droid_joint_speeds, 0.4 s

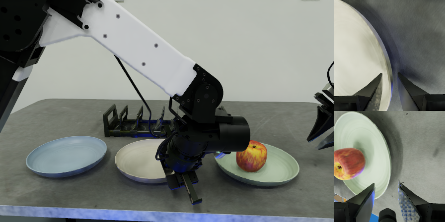R joints -28 107 79 -79 -35 -31, 294 -354 83, 4 61 -79, -5 -79 -61, 27. L joints -72 123 86 -60 -33 -11, 210 -18 22, 48 25 -84, -75 -38 -54, 18. Camera -224 -51 326, 94 8 -32, 9 -100 0

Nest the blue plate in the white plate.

[0.00, 0.00, 0.00, 0.00, 0.00, 0.00, 0.68, -0.02, -0.01, 0.06, -0.08, 0.01, -0.03, 0.79]
